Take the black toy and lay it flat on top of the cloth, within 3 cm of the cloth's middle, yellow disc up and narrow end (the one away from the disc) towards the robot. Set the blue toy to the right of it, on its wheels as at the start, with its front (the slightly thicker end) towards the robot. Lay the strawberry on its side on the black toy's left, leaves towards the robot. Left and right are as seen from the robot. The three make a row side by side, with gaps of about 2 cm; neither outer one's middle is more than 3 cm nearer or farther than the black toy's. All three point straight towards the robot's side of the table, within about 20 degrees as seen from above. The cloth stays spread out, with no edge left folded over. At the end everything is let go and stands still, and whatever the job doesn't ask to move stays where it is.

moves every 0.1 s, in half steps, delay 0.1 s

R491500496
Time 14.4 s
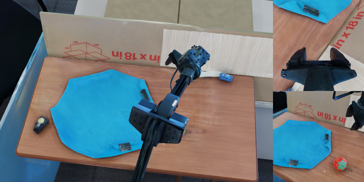C559 R530725399471590533449456574050

R481508494498498499500
R458510486495494496500
R438510481494490493500
R422508478494488493500
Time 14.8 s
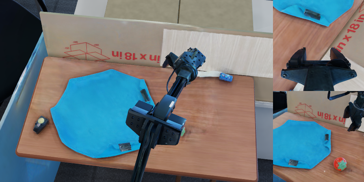C559 R526726396473591532448458575050

R418506478494488493500
R420506477494488493500
R422504478495486491500
R418506476494486493500
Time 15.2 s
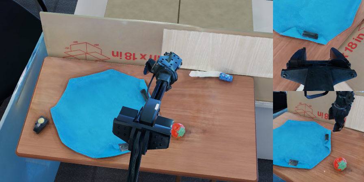C559 R513727392477593528442464573050

R415508475494488493500
R443506485495490496500
R443504485497488497500
R433510479494490493500
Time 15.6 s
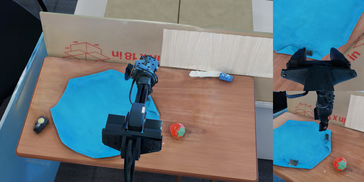C559 R501727388480595525437468571050

R423510472493488492500
R442506483495486496500
R442508483495488496500
R434510477494490493500
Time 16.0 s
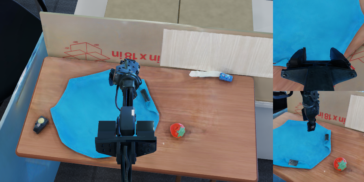C559 R491728384483596521433473569050

R422510474493486492500
R443506481495488496500
R442508478495488498500
R435510475492490494500
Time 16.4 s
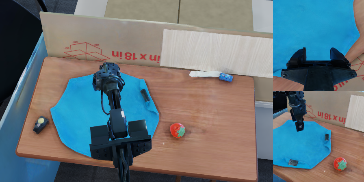C559 R480729381486597519430477567050

R423510472493486492500
R416512467491484491500
R416512467491484491500
R416514467491484491500
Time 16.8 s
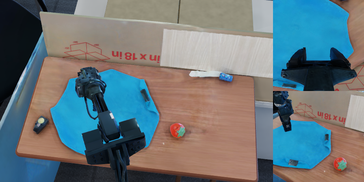C559 R468729376489598515426482565050

R444510477494488495500
R444512477492488494500
R435512473491488491500
R424514470491486491500
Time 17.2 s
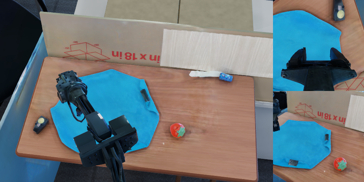C559 R457729372492599511423487562050

R445514475492488494500
R447514476494488495500
R443516475493490492500
R439516475493490492500
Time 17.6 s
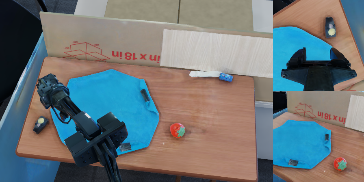C559 R446730368494600508419491558050

R452516476493490492500
R463518481494490493500
R467520485494494495500
R472522485494494495500
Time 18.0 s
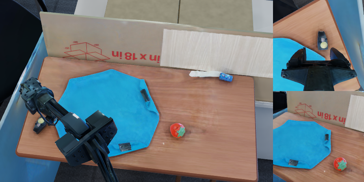C559 R438731365497600505417495555050

R476520485494494495500
R479516488495496496500
R486514492495498496500
R494518495
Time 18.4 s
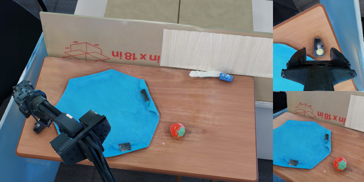C559 R434733364498600503415497553050

R499520497
R502524501
R504522502
R500516500
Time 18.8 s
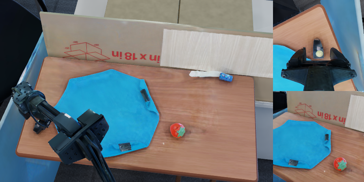C559 R433735364499600502415498553050

R500510500
R499510497
R499510497
R499510497
R501510498
R501510498
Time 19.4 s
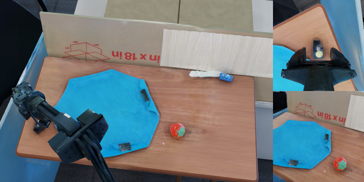C559 R433735364499600502415498553050

R500506500
R499506497
R499506497
R500506500
R500506500
R501508498
R499508497
R499506497
R500506500
R500506500
R500506500
R501506498
R501506498
R498506499
R498504499
R499504497
R499506497
R500506500
R500514500
R501520498
R501532498
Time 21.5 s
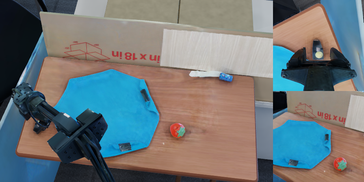C559 R433736364499600503415498553050

R501544498
R504542495
R504534495
R502522496
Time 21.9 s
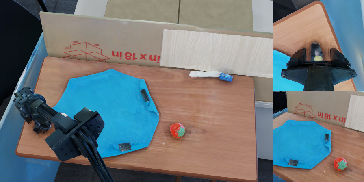C559 R433742364498600503415497553050

R502516496
R501510494498498499460
R502510495498498499460
R502510495497498497464
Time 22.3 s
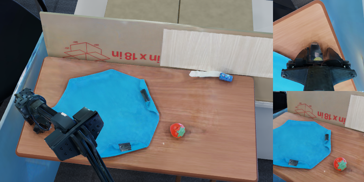C559 R432743364498600503415497553031

R502510496497500497474
R502510496496500498474
R503510497496498498474
R503500497
R502490496
R502470496
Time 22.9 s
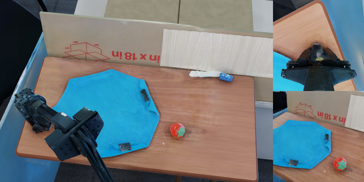C559 R433743364499600503415497553026

R499454497
R498458499
R497464501
R498482499
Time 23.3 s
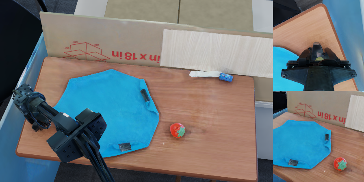C559 R434737363501600500415500553026

R496494500
hold
hold
hold
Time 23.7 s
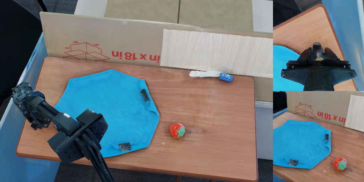C559 R434736363500600501415500553026

hold
hold
hold
hold
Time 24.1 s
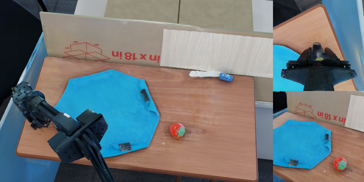C559 R433735363500600501415500553026

R508496501
R516490503500496500490
R536486508500492500490
R555480514502490501490
R571484519500490500490
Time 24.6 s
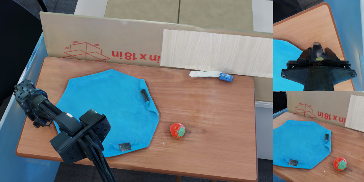C559 R437733364500600501411499546026

R578488522500490500490
R572492519502492501490
R574496520502492501490
R576496521502490501490
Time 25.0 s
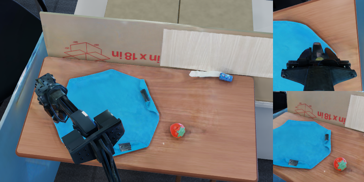C559 R450732367501600501407500536026

R580498523502492501490
R581500521502492501490
R583502520500492500490
R581502519500494500490
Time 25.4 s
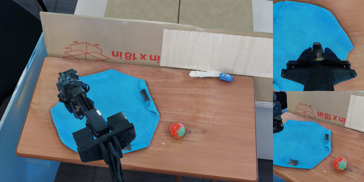C559 R464732371501600501403500524026

R575514518502494501490
R565524516502494501490
R557526510498496499490
R537532506498498499490
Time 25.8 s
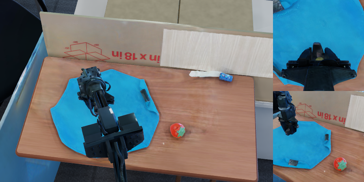C559 R476733374500600503401500515026

R520536500
R511534496
R508528497
R505524498500498500490
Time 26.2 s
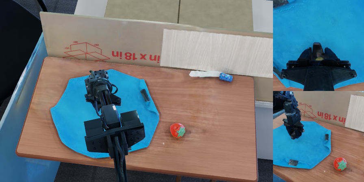C559 R480738375500600503401500514026

R503516497
R500514496
R500516496
R498520495
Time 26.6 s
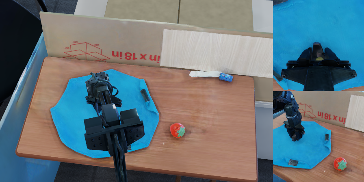C559 R480741375500600504401500513026

R498516495
R498512495
R500510496
R499508497498502499514
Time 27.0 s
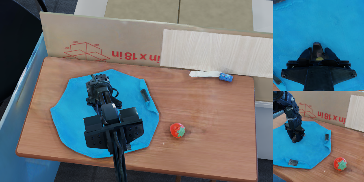C559 R480743375500600503401500513026

R502506496498502499512
R502504496497500501509
R499506497
R501504498
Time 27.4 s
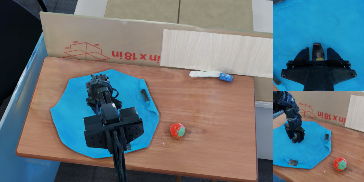C559 R480743375501600503401500513037

R501504498
R502506496
R502506496
R500504496
R499504497
R499506497
R502506496
R502504496
R502504496
R499506497
R499506497
R502504496
R502504496
R502506496
R499506497
R499504497
R500504496
R502504496
R501506498
R501506498
R500504496
R500506496
R501506498
R501504498
R502504496
R500506496
R499494497
R499484497
R505464502500502500513
R510446507503502499513
R533448519507504499507
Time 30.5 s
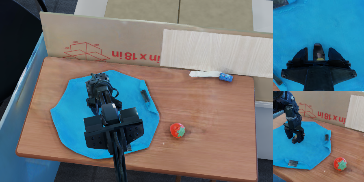C559 R480740374501600499401502513046

R557462524509506500500
R561476521507508499500
R568486520505510498500
R576494521506508496500
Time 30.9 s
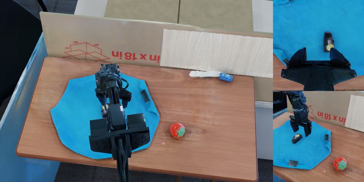C559 R488733378501600504401500515049

R584498523506510496500
R558500513505508498500
R558500513505508498500
R569500518505506498500
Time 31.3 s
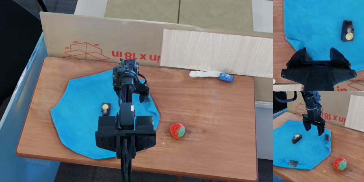C559 R500732381503600508402501518049

R580502523508508497500
R558504513505508498500
R557504510503508499500
R567502517505506498500
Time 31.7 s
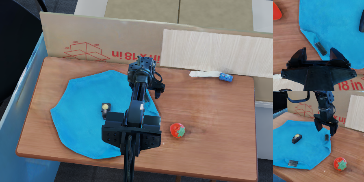C559 R511731385504599511402502520049

R579504520505510498500
R556506512504510500500
R555506509504508500500
R568504515505506498500
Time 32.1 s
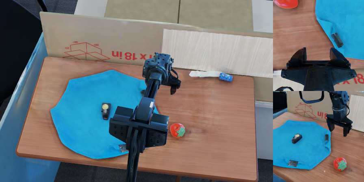C559 R522731388506599514403503523049

R579502520505508498500
R555506509504510502500
R553508509504508502500
R565506516504506500500
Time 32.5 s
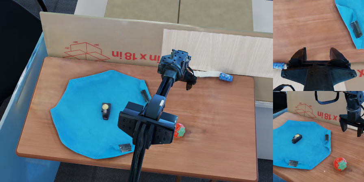C559 R534730392508598518403504525049

R576506517504510500500
R552508506502508501500
R552510506504508502500
R564504514505506502500
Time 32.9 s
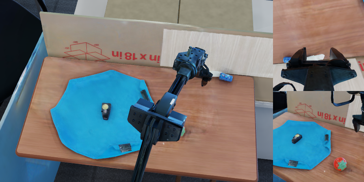C559 R545730395510597521404504528049

R576506517504508502500
R553510504502508501500
R553514504502508501500
R560510512504506502500
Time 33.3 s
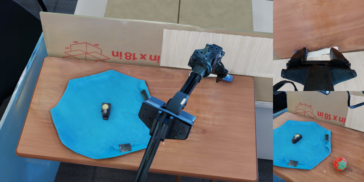C559 R556730398511596524405503531049

R561510515506506501500
R549514504504506502500
R539518502
R533518504501504503500
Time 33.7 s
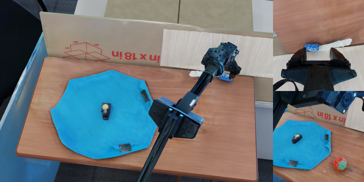C559 R566730401512595527406503533049

R529520504
R523518502501504503500
R520514500
R513510499
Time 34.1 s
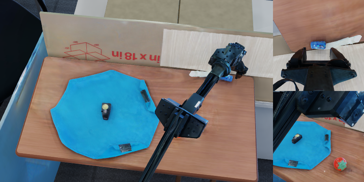C559 R571732403512595528406502534049

R504514500
R497516501
R494518504
R493516506
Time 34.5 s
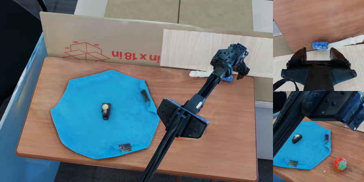C559 R572733403512595528406502534049

R496512505
R495508502
R497508501
R497508501
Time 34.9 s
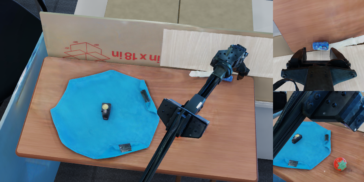C559 R572734403513595528406502535049

R498506499
R497506501
R497506501
R497506501
R497506501
R497506501
R500504500
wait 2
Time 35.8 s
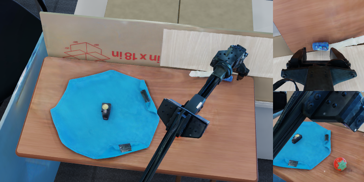C559 R572735403513595528406502535049

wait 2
R495504502
R491508505
R489510506
R490508507
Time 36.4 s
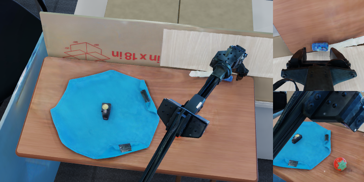C559 R572735404513595528406502535049

R493510501
R497514501
R498514499
R501514498
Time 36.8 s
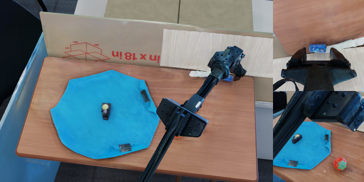C559 R571737404512595529406502534049

R498516499
R498514499
R501514498
R501516498
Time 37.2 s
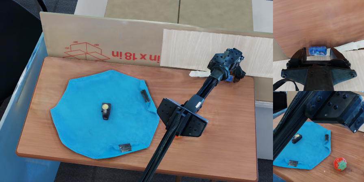C559 R571740404513595529406502534049

R499514497
R501510498
R501510498
R501506498
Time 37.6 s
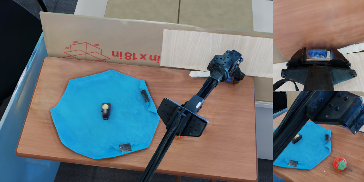C559 R571742404512595528406502535049

R501504498
hold
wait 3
R501502498
R500506500
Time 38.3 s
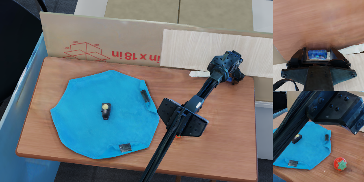C559 R571742404512595528406502535049

R500504500500502500460
R500502500501502498460
R500502500500500500461
R501502498498500499461
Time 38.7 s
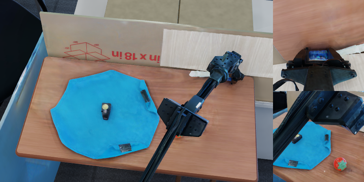C559 R571743404513595529406502535039

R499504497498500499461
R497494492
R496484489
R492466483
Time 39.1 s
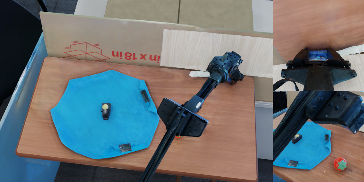C559 R571743404513595529406502535039

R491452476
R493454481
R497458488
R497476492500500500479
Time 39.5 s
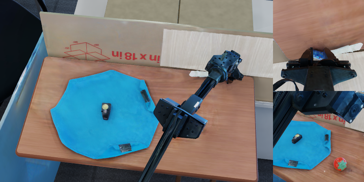C559 R568737401512595529406502535011

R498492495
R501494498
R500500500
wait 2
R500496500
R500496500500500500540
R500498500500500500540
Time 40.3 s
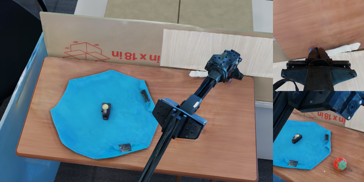C559 R568736400512595528406502535006

R500498500500500500538
R500496500500500500518
R500498500500500500506
hold
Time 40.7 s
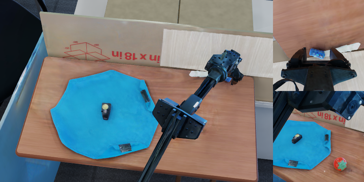C559 R568736400512595528406502535049

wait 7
R503500499495486496500
R504500500491472491500
R505500502490466489500
R505500502492466490500
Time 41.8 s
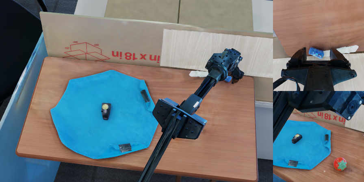C559 R568735400511596527403505524049

R506506501489468491500
R508504501489468491500
R508504501490466489500
R509504500489466491500
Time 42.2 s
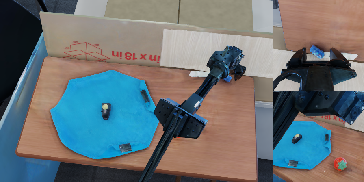C559 R569735400511597523401512499049

R506506501488466492500
R508504501489466491500
R508504501489466491500
R505504502491466491500
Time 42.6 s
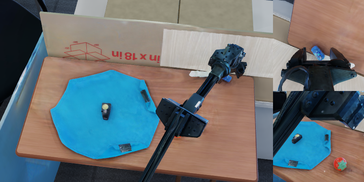C559 R571735400512598519405516473049

R505506504490466493500
R505506502488466492500
R505506502488466492500
R505506502487466494500
